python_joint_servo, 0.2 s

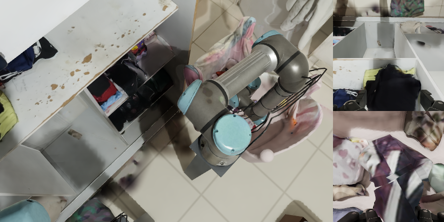R joints -5 14 86 -190 -90 -7, 93 -702 -692, 0 0 -100, 100 4 0, 54. L joints 73 -126 113 -103 -81 -15, 377 320 298, 45 3 -89, -2 100 2, 88. Camera 13 18 907, 21 -21 -95, -71 -71 0
right.servo_j([-0.093, 0.244, 1.507, -3.322, -1.577, -0.122])
right.gripper.move(0.054)
left.servo_j([1.273, -2.191, 1.970, -1.798, -1.408, -0.270])
left.gripper.move(0.088)

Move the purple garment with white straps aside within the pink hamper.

right.servo_j([-0.093, 0.303, 1.437, -3.308, -1.577, -0.123])
right.gripper.move(0.016)
